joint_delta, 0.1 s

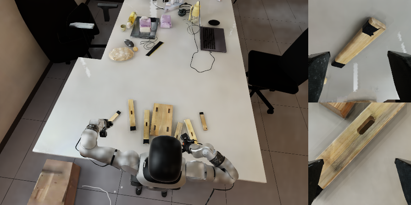R joints -1 -64 12 -52 104 63 -45, 190 -118 69, 48 32 -82, 54 -84 -1, 65. L joints -76 97 -105 5 74 -38 2, 263 342 67, 41 3 -91, -6 100 0, 51. Camera -146 40 1057, 52 3 -86, 9 -100 3

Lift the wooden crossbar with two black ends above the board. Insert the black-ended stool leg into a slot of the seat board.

R464554578517530454366499 L507442493572586518608494
